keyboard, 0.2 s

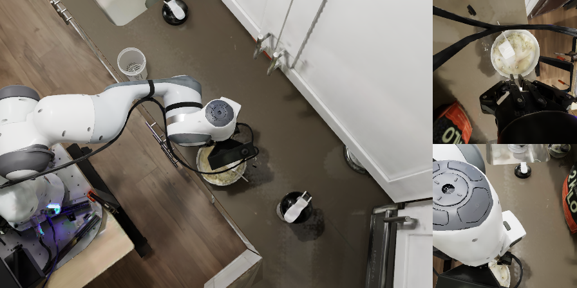R 19 1415 278, 0 100 -1, -93 0 -36, 18. Camera 1548, 1 98 19, 100 -1 0

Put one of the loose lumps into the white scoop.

> d1 f2 x1
